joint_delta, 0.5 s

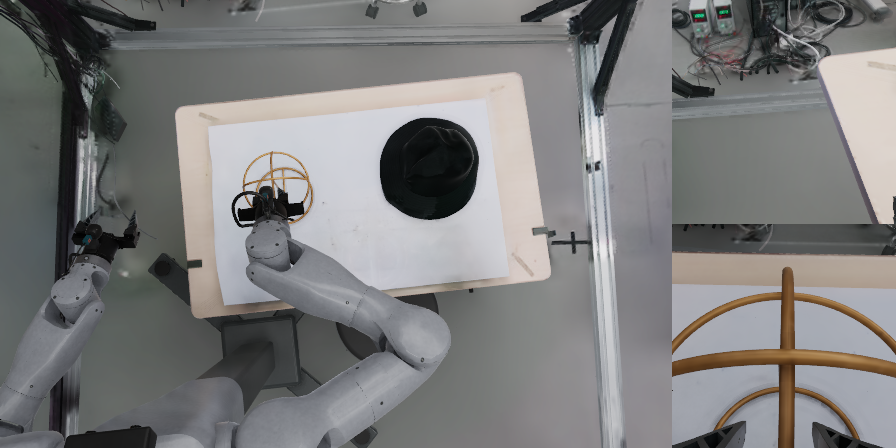R joints -44 -30 17 -118 103 18 -60, 456 -185 251, 64 0 -77, 0 -100 1, 23. L joints 96 -47 -63 -107 -48 24 25, 454 205 175, 80 -11 -59, -15 -99 -3, 83. Camera 257 -310 1391, 9 -1 -100, -11 -99 0

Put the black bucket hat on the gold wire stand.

R509525515458527511479502
